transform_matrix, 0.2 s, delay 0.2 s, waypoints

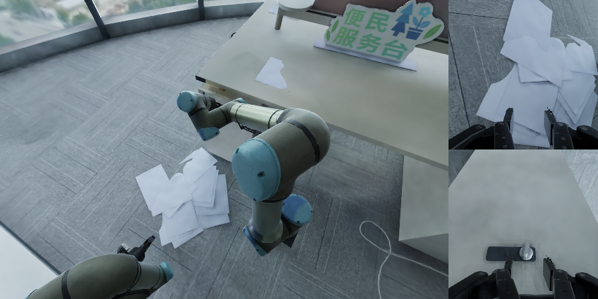R 537 -567 641, 7 -71 -70, 99 11 0, 40. L 511 120 235, 21 -57 -79, -19 -82 54, 40. Camera 114 -1 1365, 30 -43 -85, -83 -56 0
right matrix: -0.077 0.994 0.072 0.537 0.699 0.105 -0.707 -0.567 -0.711 -0.005 -0.703 0.641; gripper: 0.040
left matrix: 0.958 -0.189 0.215 0.511 -0.034 -0.820 -0.572 0.120 0.284 0.541 -0.792 0.235; gripper: 0.040

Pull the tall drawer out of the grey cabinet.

right matrix: -0.078 0.994 0.075 0.537 0.701 0.108 -0.705 -0.570 -0.709 -0.002 -0.706 0.628
left matrix: 0.959 -0.187 0.215 0.511 -0.030 -0.817 -0.576 0.120 0.283 0.546 -0.789 0.235
